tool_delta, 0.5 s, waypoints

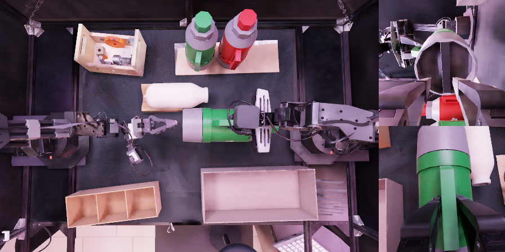R 111 619 50, -64 77 0, 0 0 100, 15. L -51 676 54, 100 -1 1, 1 100 3, 29. Camera 857, 0 100 7, 100 0 0

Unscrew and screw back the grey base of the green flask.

R499499500500500501485 L499510500497499498499
